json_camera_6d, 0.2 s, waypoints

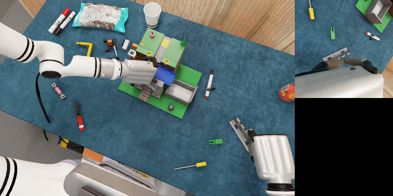R 297 129 569, -5 -7 100, -13 -99 -8, 0, tips -4 84 121, -1 110 126, -9 86 77, -27 86 72, -46 90 69. L -13 -118 706, 13 -47 87, 93 37 6, 8, tips -2 79 131, 0 113 138, 10 86 85, 28 87 81, 46 93 78. Camera 767, 0 -30 -95
{"right": {"position": [0.297, 0.129, 0.569], "rotation": [-0.990, 0.133, -0.040, -0.130, -0.988, -0.081], "gripper": 0.000, "thumb": [-0.004, 0.084, 0.121], "index": [-0.001, 0.110, 0.126], "middle": [-0.009, 0.086, 0.077], "ring": [-0.027, 0.086, 0.072], "little": [-0.046, 0.090, 0.069]}, "left": {"position": [-0.013, -0.118, 0.706], "rotation": [0.348, -0.803, -0.484, 0.929, 0.366, 0.059], "gripper": 0.008, "thumb": [-0.002, 0.079, 0.131], "index": [0.000, 0.113, 0.138], "middle": [0.010, 0.086, 0.085], "ring": [0.028, 0.087, 0.081], "little": [0.046, 0.093, 0.078]}}

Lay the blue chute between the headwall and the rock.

{"right": {"position": [0.297, 0.128, 0.569], "rotation": [-0.990, 0.133, -0.041, -0.130, -0.988, -0.081], "gripper": 0.000, "thumb": [-0.004, 0.084, 0.121], "index": [-0.001, 0.110, 0.126], "middle": [-0.009, 0.086, 0.077], "ring": [-0.027, 0.086, 0.072], "little": [-0.046, 0.090, 0.069]}, "left": {"position": [-0.012, -0.118, 0.706], "rotation": [0.346, -0.805, -0.482, 0.929, 0.364, 0.060], "gripper": 0.000, "thumb": [-0.002, 0.079, 0.132], "index": [0.000, 0.113, 0.138], "middle": [0.010, 0.086, 0.085], "ring": [0.028, 0.087, 0.081], "little": [0.046, 0.093, 0.078]}}
